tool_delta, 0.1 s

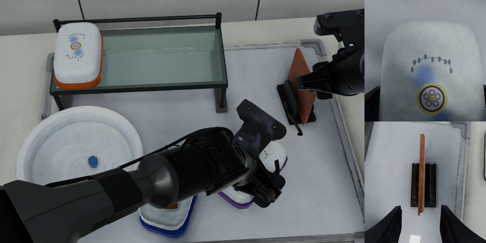R 229 567 423, -9 86 49, 99 1 17, 35. L 103 648 306, 32 87 37, 74 1 -67, 83. Camera 729, -1 85 52, 100 1 0

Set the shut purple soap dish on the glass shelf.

R500500500500500500501 L526430463513503480494
